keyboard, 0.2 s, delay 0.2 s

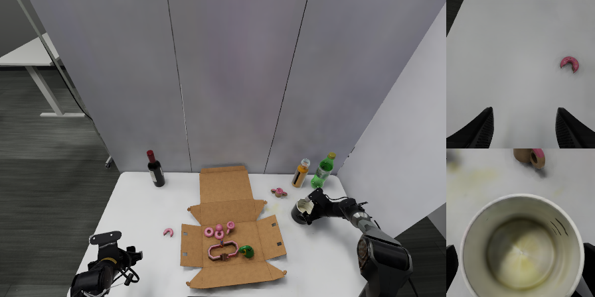R 380 870 484, -38 81 44, 78 3 63, 99. L -315 728 250, -13 80 58, 98 0 21, 52. Camera 945, 1 71 71, 100 -1 0

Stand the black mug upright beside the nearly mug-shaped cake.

L> x1
